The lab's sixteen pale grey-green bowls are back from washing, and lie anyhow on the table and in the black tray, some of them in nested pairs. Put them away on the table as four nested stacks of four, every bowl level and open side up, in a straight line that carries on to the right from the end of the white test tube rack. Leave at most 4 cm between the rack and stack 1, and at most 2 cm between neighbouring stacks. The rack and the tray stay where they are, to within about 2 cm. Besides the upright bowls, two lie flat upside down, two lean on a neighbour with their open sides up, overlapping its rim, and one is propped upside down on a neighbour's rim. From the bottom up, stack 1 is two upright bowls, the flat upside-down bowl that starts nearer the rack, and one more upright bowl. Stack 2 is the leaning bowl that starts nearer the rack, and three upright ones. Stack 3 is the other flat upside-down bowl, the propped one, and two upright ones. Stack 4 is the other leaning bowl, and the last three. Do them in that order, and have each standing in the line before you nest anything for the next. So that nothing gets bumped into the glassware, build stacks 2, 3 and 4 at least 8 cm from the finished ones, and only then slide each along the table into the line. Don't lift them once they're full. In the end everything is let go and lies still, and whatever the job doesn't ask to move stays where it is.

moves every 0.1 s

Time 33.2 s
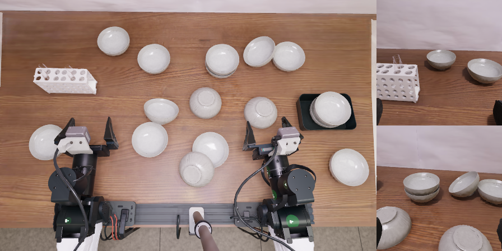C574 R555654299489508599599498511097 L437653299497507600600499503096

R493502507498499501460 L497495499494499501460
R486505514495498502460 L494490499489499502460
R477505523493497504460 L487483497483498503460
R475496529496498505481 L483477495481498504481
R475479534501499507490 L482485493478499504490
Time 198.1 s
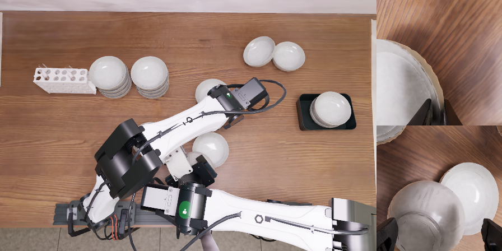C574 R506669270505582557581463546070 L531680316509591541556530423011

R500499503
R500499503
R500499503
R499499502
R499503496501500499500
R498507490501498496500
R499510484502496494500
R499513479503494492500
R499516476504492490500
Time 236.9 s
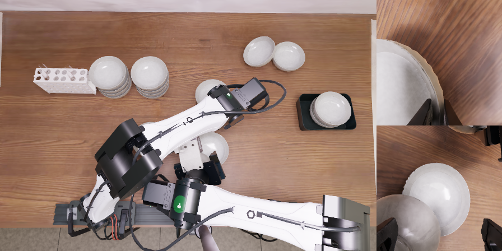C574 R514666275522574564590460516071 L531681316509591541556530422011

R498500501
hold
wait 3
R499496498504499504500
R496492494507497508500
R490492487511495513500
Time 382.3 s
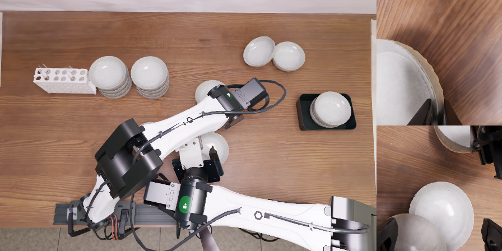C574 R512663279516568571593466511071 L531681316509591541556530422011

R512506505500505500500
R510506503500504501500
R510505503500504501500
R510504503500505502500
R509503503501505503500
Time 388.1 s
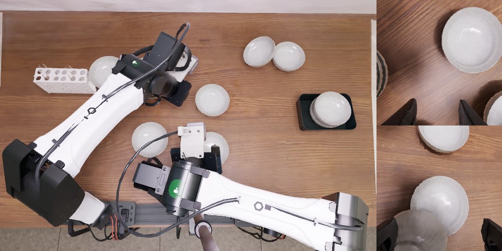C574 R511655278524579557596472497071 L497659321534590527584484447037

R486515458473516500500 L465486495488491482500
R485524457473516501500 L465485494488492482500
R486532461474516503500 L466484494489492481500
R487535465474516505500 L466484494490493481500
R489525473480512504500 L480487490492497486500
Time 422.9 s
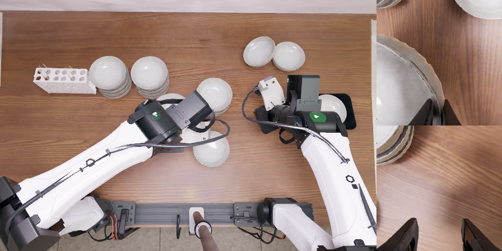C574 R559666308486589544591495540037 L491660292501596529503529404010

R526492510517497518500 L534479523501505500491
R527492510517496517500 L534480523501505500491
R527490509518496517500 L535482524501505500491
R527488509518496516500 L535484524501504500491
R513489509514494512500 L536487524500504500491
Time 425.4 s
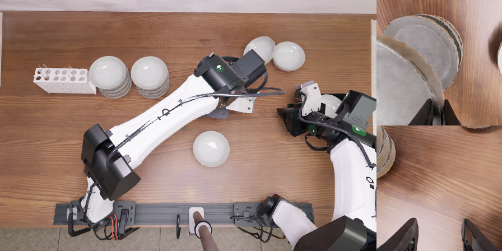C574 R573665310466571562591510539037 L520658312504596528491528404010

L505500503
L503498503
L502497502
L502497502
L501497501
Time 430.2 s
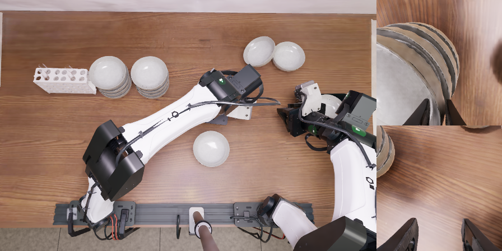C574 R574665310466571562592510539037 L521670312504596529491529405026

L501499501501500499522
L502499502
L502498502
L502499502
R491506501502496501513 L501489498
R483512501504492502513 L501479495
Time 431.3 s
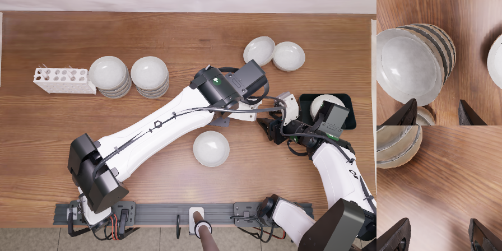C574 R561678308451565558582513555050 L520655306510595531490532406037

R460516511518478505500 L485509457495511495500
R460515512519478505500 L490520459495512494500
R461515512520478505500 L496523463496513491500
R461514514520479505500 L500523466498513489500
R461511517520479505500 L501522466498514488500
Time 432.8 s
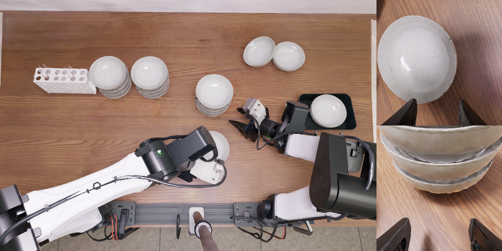C574 R541689313426545550557500583050 L509674274538591515467528410037

L506513491499506496500
L506511492499505496500
L506511493499505496500
L505511493499505496500
L505510494499505497500
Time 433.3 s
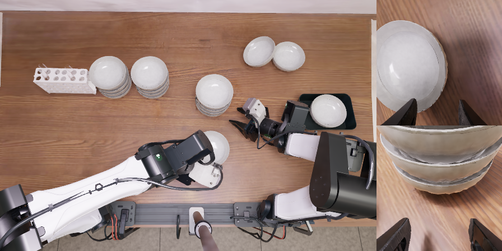C574 R541689313426546550556501583050 L509677272541590512464529411037

L504507495499504498500
L505504496500503498500
L504504497500503499500
L503505496
L502505497
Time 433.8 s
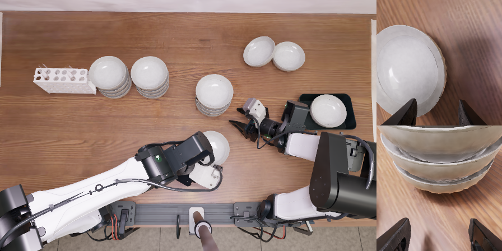C574 R541689313426546550556501583050 L510678271543589512463530412037

L501505497
L501505498
L501504499
L500504499
L499504499
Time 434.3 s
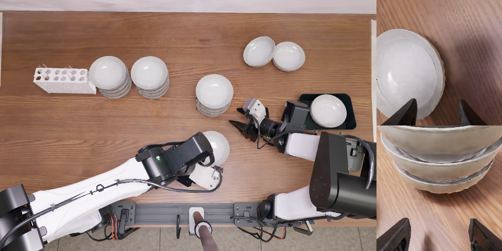C574 R541689313426546550556501583050 L511678271544589512462530413037

L499503499
L499502500
hold
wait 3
R496500504
R492500507
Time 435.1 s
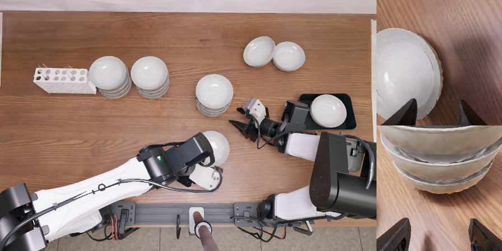C574 R541689313426546549556501583050 L510679270543589511462529412037

R488500511501499500500
R486500513
R485500516
R485500517500501499500
R483500517
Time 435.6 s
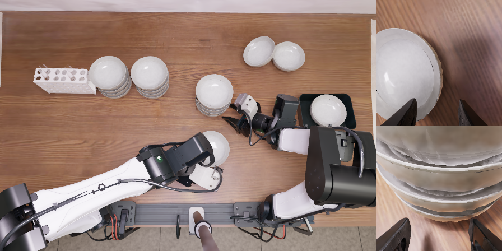C574 R535689317424545547553501585050 L510679270543589511462529412037

R482501518
R480501518
R479500519
R480499520501503500500
R480498521502504500500
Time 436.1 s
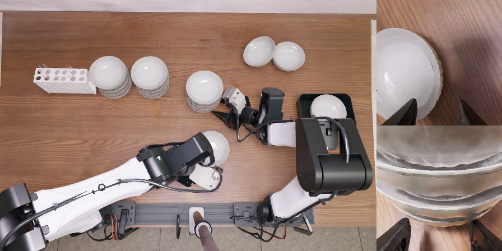C574 R526690322424546545552502585050 L510679270543589511462529412037

R481498520502504500500
R481498520502504500500
R482497520502504500500
R483497519502504500500
R489497515502504500500
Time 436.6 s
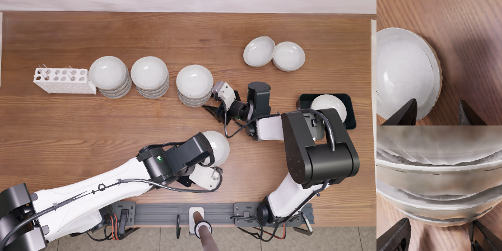C574 R519691327424547546552501585050 L510679270543590511462529412037

R491497514502503500500
R491497513502503501500
R491497512502503501500
R491497511502503500500
R492497511502503500500
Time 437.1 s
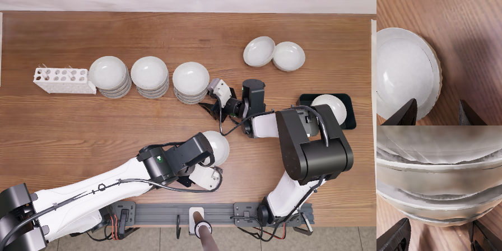C574 R516691330425547546553502585050 L510679270543590511462529412037

R492497511502502500500
R491497511502502500500
R491498511502502500500
R493498509502502500500
R496498507
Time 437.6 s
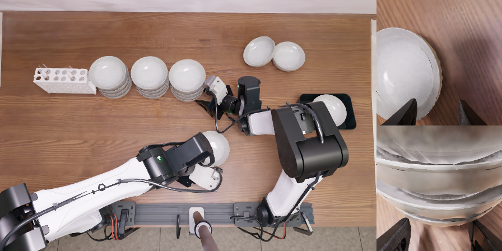C574 R513691332425547546553501585050 L510679270543590511462529412037

R498498505
R498498505502503501500
R498498505502503501500
R498498505502502500500
R499498504
R500498503
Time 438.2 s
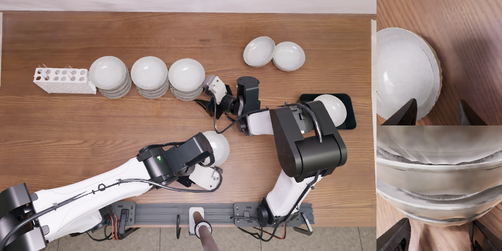C574 R513691333425546548554501584050 L510679270543590511462529412037

R500498502
R500499502
hold
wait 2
R507495495
R514491490
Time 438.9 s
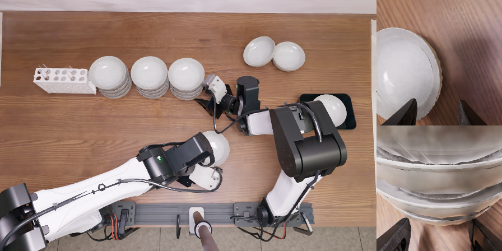C574 R513690333426546549555500584050 L510679270543590511462529412037

R519485489498500493500
R521479488497500485500
R521477491495499479500
R523482495493499475500
R527493495490500472500
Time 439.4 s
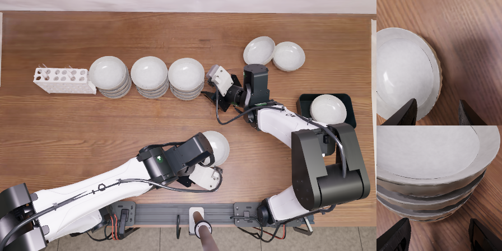C574 R519678336435556551555488583050 L510679270543590511462529412037

R530503491487500470500
R532506490486500469488
R532503492487500469488
R531500494488499470493
R530502494488499470500
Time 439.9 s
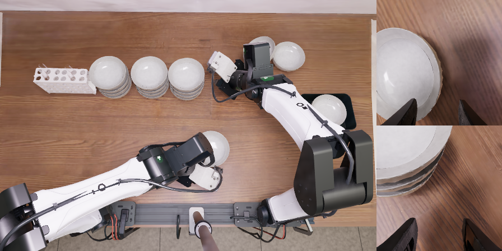C574 R527673341456575549552477582039 L510679270543590511462529412037

R530508494486499469500
R531512493485499469500
R532513494485499469500
R533510495486500469500
R533508496486500469500
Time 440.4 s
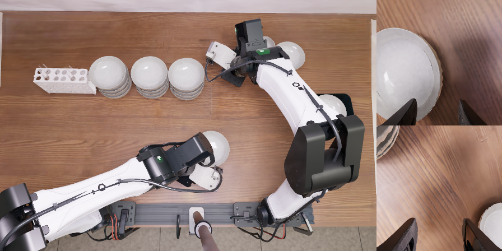C574 R536671347484589543544467583039 L510679270543589511462529412037

R533508497486499469500
R534508497486499469500
R535509496486499469500
R535509496486500469500
R534509497486500469500
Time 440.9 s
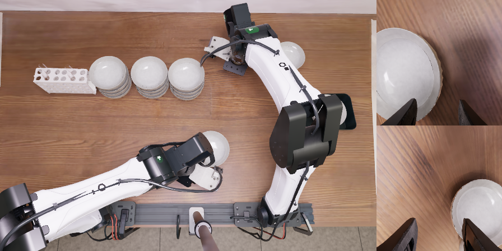C574 R545671354514592537534461585039 L510679270543589511462529412037

R534510497487500468500
R534511497487499468500
R527508491488499476500
R525508491488499478500
R523507491489499479500
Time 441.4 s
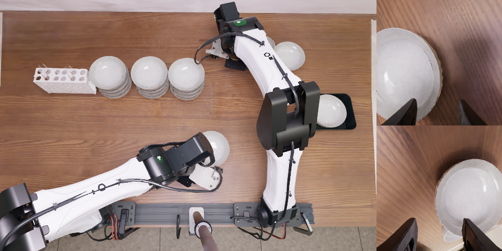C574 R553674359542585530523458588039 L510679270543589511462529412037

R521507493489499479500
R517508490489499483500
R516508488489499485500
R515506487490499486500
R514506488490499485500
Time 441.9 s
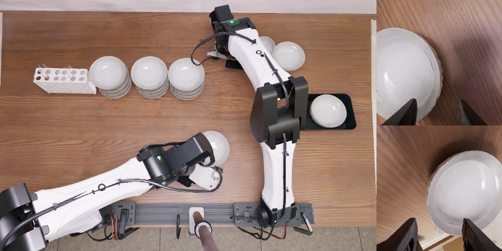C574 R556677361554579528517457589039 L510679270543589511462529412037

R513507489490499485500
R512509489490499485500
R512507488490499487500
R511503487491499490500
R510500487491499492500
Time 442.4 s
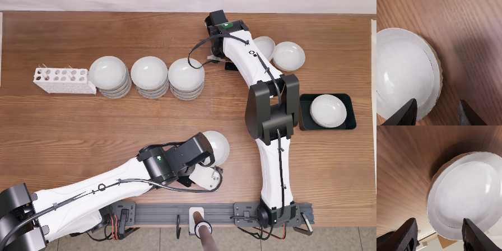C574 R557680361561575526513458590039 L510679270543589511462529412037

R509499487492499493500
R508499487492499494500
R508500487492499494500
R507501488492499495500
R505501490493499496500
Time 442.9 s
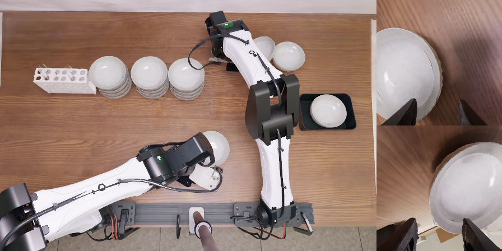C574 R559679359565573523511461591039 L510679270543589511462529412037

R503502493495499498500
R501501497
R500501499
hold
hold
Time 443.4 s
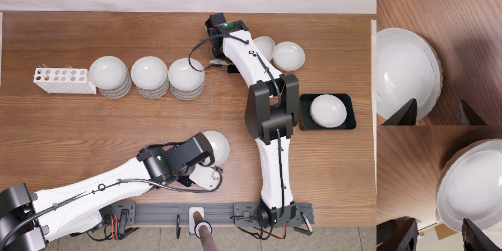C574 R560679358566573521510464593039 L510679270543589511462529412037

hold
R505507503
R509512505501500500500
R511514505
R512516504
R513515505
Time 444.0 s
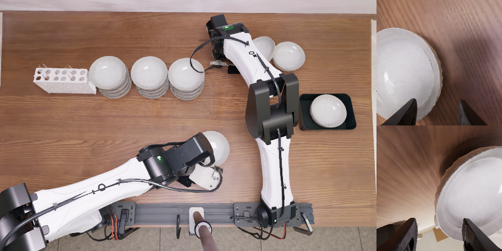C574 R561682359565572522509464593039 L510679270543589511462529412037

R513514505
R512513504501501499500
R509511502
R509510502
R510510502
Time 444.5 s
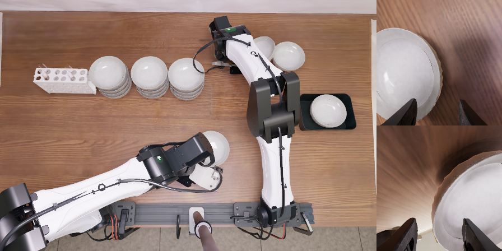C574 R563684360566572523508463593039 L510679270543589511462529412037

R511511502
R510509501
R508508500
R506506499
R506505499
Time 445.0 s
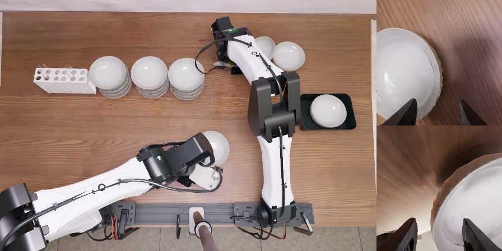C574 R564686361566572523508463593039 L510679270543589511462529412037

R506504499
R506504499
R505504499
R504502500
hold
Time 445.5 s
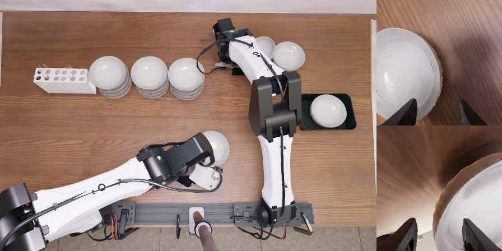C574 R565687360566572522509463592039 L510679270543589511462529412037

hold
hold
hold
R500499500500500500462
R500499500500500500462
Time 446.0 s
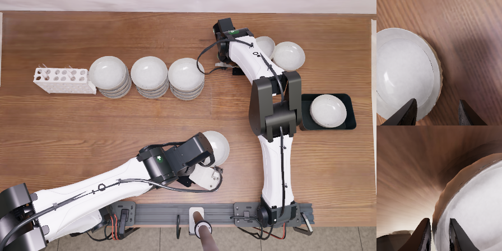C574 R566687361566571522509463592013 L510679270543589511462529412037

R500499500500500500484
R499500499499500501491
R499500499499500501491
R499500500499500501491
R495491500
R491481500
R487468501500501501491
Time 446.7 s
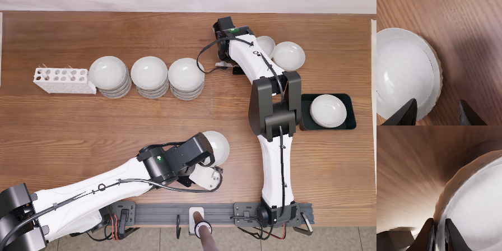C574 R566685360566572521509465593010 L510679270543589511462529412037

R485458502502502502491
R482456493504506505491
R481459483505510508491
R481466470505513510491
R482465464506516512491
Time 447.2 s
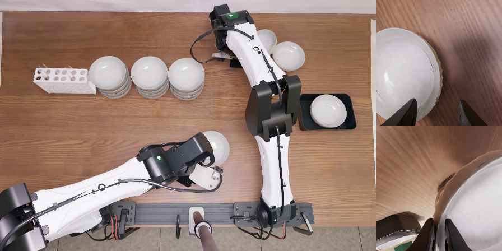C574 R561674357564575517519464591010 L510679270543589511462529412037

R482461460509517513491
R482458457511517514491
R482461454512517514491
R482467455512518514491
R482475456512518514491
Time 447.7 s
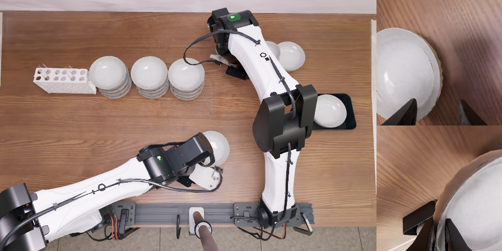C574 R556666341556582510540462583010 L510679270543589511462529412037

R481481456512518514491
R481485456512518514491
R480487459513518515491
R480492462514519515491
R481496463514519515491
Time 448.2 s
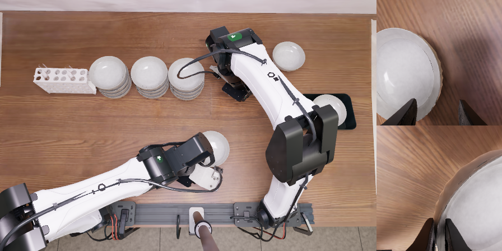C574 R551665322548588506560463571010 L510679270543589511462529412037

R481504465514519515491
R481509468514518516491
R484505482513514513491
R484507490513513512491
R485509496513512512491
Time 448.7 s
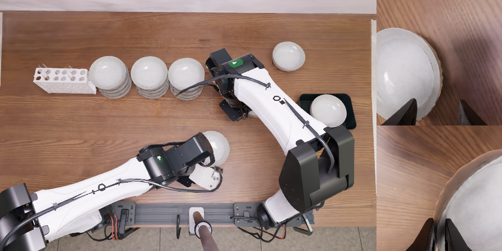C574 R548671310539592505575465556010 L510679270543589511462529412037

R486513493511512511491
R488506497510509510491
R488502502510508509491
R489501504510507508491
R490502504509506508491
